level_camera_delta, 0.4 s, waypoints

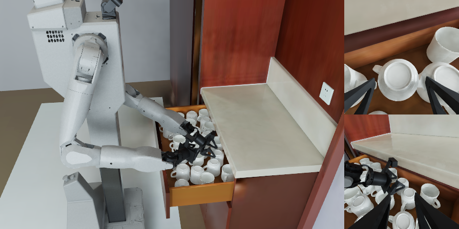R 128 1090 1285, 67 22 71, 71 6 -70, 40. L 249 1252 1445, 77 60 -21, -27 0 -96, 81. Base. Camera 1342, 0 56 83, 100 0 0

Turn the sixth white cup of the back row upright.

R500500500500500500501 L508506501500501499499 B500500500
